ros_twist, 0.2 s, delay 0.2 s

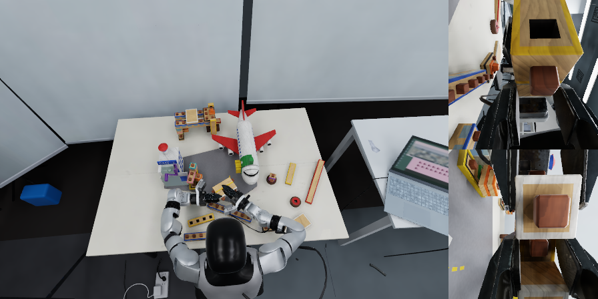R 333 -8 132, 72 69 0, 0 0 100, 31. L 288 15 132, -5 -100 0, 0 0 100, 31. Camera -83 6 1153, 52 -3 -85, -9 -100 -2

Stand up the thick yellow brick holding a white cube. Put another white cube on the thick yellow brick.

right_twist: {linear: {x: 0.000, y: 0.000, z: 0.000}, angular: {x: 0.00, y: 0.00, z: 0.00}}
right_gripper: {position: 0.018}
left_twist: {linear: {x: 0.003, y: 0.000, z: 0.003}, angular: {x: 0.00, y: -0.01, z: -0.01}}
left_gripper: {position: 0.051}
